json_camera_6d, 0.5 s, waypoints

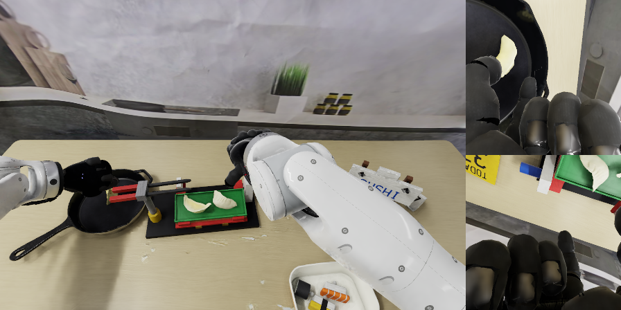R 12 40 551, -31 69 66, -15 65 -75, 50, tips -54 -132 188, -36 -194 191, -26 -129 97, -21 -133 86, 2 -125 79. L -365 79 694, -24 39 89, 77 -48 42, 33, tips -38 128 201, -18 165 196, -20 121 110, -9 124 99, -1 121 84. Camera 615, -1 -70 -72
{"right": {"position": [0.012, 0.040, 0.551], "rotation": [0.940, 0.326, 0.099, -0.145, 0.647, -0.749], "gripper": 0.050, "thumb": [-0.054, -0.132, 0.188], "index": [-0.036, -0.194, 0.191], "middle": [-0.026, -0.129, 0.097], "ring": [-0.021, -0.133, 0.086], "little": [0.002, -0.125, 0.079]}, "left": {"position": [-0.365, 0.079, 0.694], "rotation": [-0.587, -0.787, 0.189, 0.773, -0.475, 0.421], "gripper": 0.033, "thumb": [-0.038, 0.128, 0.201], "index": [-0.018, 0.165, 0.196], "middle": [-0.020, 0.121, 0.110], "ring": [-0.009, 0.124, 0.099], "little": [-0.001, 0.121, 0.084]}}

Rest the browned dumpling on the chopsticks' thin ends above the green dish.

{"right": {"position": [0.126, 0.024, 0.542], "rotation": [0.945, 0.313, -0.097, -0.284, 0.636, -0.718], "gripper": 0.044, "thumb": [-0.050, -0.135, 0.188], "index": [-0.032, -0.189, 0.190], "middle": [-0.026, -0.129, 0.097], "ring": [-0.021, -0.133, 0.086], "little": [0.002, -0.125, 0.079]}, "left": {"position": [-0.368, 0.073, 0.701], "rotation": [-0.538, -0.824, 0.176, 0.800, -0.434, 0.413], "gripper": 0.037, "thumb": [-0.038, 0.129, 0.201], "index": [-0.018, 0.165, 0.196], "middle": [-0.020, 0.121, 0.110], "ring": [-0.009, 0.124, 0.099], "little": [0.000, 0.121, 0.084]}}
